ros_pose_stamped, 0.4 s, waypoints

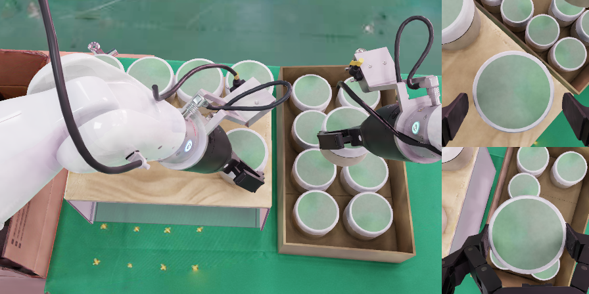R 570 -167 258, 41 12 -90, 28 -96 0, 84. L 529 8 240, 29 -32 -90, -74 -67 0, 96. Camera 235 28 969, 39 1 -92, 4 -100 0
right_pose: {position: {x: 0.5700, y: -0.1673, z: 0.2582}, orientation: {x: -0.965, y: -0.140, z: -0.219, w: 0.031}}
right_gripper: {position: 0.0837}
left_pose: {position: {x: 0.5285, y: 0.0079, z: 0.2399}, orientation: {x: 0.892, y: -0.393, z: 0.202, w: 0.091}}
left_gripper: {position: 0.0964}

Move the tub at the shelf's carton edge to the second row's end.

right_pose: {position: {x: 0.5698, y: -0.1673, z: 0.2580}, orientation: {x: -0.965, y: -0.140, z: -0.220, w: 0.031}}
right_gripper: {position: 0.0698}
left_pose: {position: {x: 0.5359, y: -0.0007, z: 0.2267}, orientation: {x: 0.892, y: -0.393, z: 0.202, w: 0.091}}
